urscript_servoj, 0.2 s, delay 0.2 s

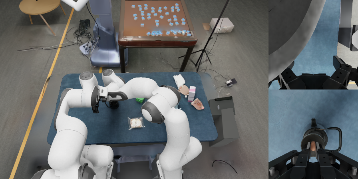R joints 27 28 15 -105 -10 132 149, 490 168 137, 0 -1 -100, -54 84 -1, 10. L joints 0 -41 -1 -154 0 112 45, 324 244 311, -2 1 -100, -100 2 2, 85. Camera -159 11 1263, 54 -1 -84, -2 -100 0
servoj([0.4760, 0.4963, 0.2602, -1.8341, -0.1739, 2.3057, 2.6080]) # right
rq_move(224) # right
servoj([-0.0007, -0.7120, -0.0154, -2.6936, -0.0027, 1.9595, 0.7911]) # left
rq_move(0) # left

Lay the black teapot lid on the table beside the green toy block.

servoj([0.3789, 0.3254, 0.1919, -2.1218, -0.0931, 2.4355, 2.4154]) # right
rq_move(254) # right
